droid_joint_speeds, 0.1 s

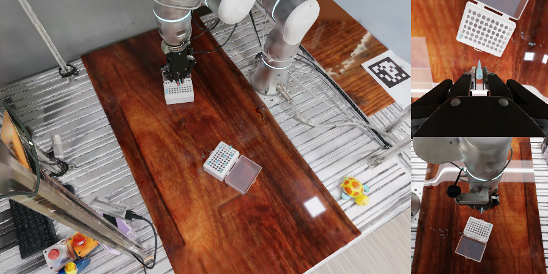R joints 0 5 6 138 1 42 93, 389 -70 162, -1 0 -100, -100 -3 1, 9. Camera 633 541 1001, -23 -39 -89, -88 48 2

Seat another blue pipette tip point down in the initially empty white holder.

[-0.10, -0.28, -0.08, 0.02, -0.02, 0.28, 0.69, 1.00]
